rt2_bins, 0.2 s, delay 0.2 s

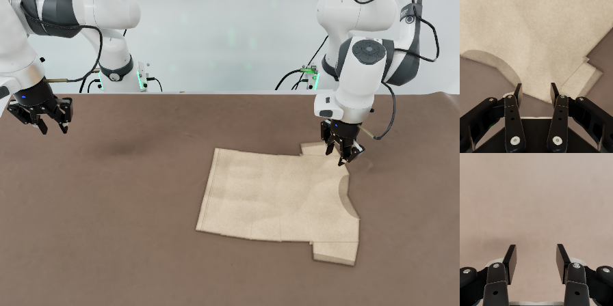R 466 -444 204, 0 0 -100, 4 -100 -1, 46. L 465 291 72, 8 4 -100, -86 -51 -9, 47. Camera 1050 -41 877, -60 3 -80, 3 100 2

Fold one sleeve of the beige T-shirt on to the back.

0 128 128 128 128 128 128 121 111 125 126 129 126 109 120
